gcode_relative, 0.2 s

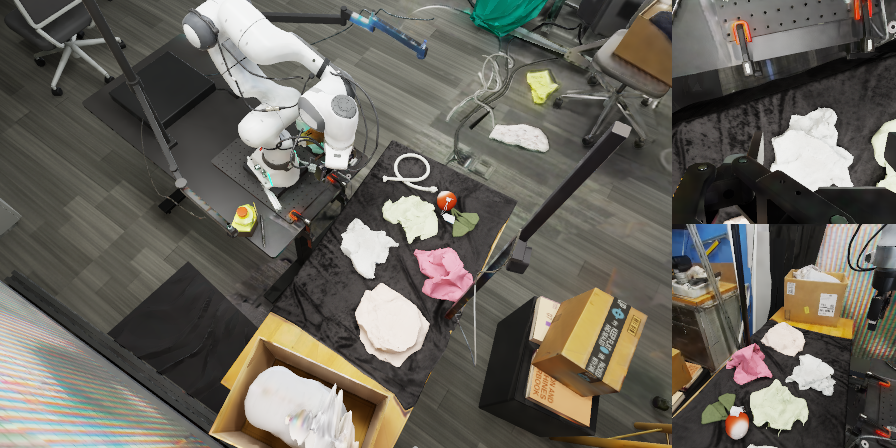R 269 7 312, -9 -2 -100, 15 99 -3, 88. Camera 800 -582 1508, -30 34 -89, 75 67 0

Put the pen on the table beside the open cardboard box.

G91 G1 X1.0 Y2.5 Z-4.9 A1.4 B1.5 C-3.4 S88.1
